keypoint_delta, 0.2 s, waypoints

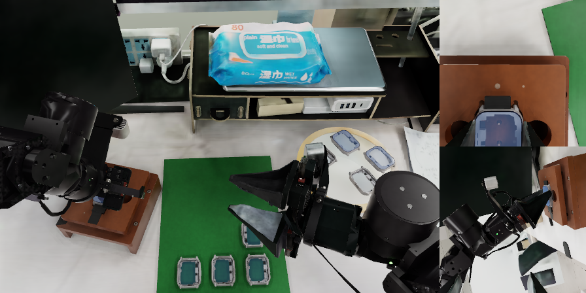R 23 418 231, -92 11 38, 2 97 -23, 48. L -182 528 307, 10 91 40, 97 1 -26, 36. Camera 604, 0 80 60, 100 0 0

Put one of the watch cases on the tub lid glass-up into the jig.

R500500500500504499500496501 L500500501512501497489500503
